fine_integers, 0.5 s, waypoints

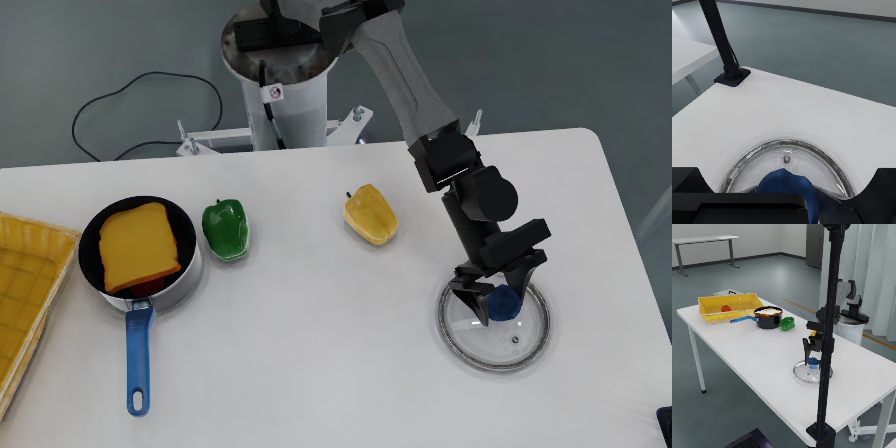R 656 230 45, 82 29 -50, 34 -94 0, 58. Camera 973 -88 971, -48 10 -87, 18 98 1
65603,23020,4488,-25410,-4366,-14678,5759

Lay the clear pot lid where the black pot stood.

65828,23064,3704,-25341,-4344,-14782,1690
